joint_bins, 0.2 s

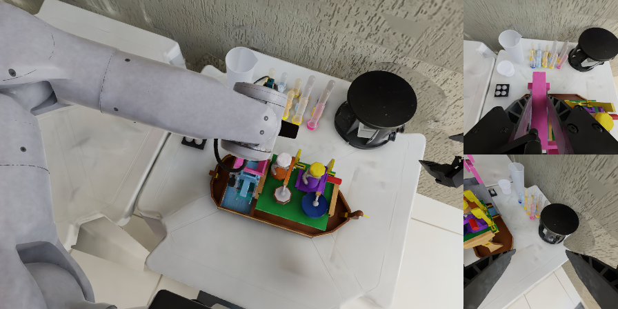R joints 40 -29 -69 -89 72 7 32, 498 -303 288, 45 42 -79, 81 -56 16, 82. L joints -11 -55 21 -115 -152 -1 71, 434 60 280, 48 2 -87, 5 -100 0, 22. Camera 100 12 897, 37 13 -92, 34 -94 0

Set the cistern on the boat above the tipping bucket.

128 128 128 128 128 128 128 254 129 127 129 129 129 127 127 0
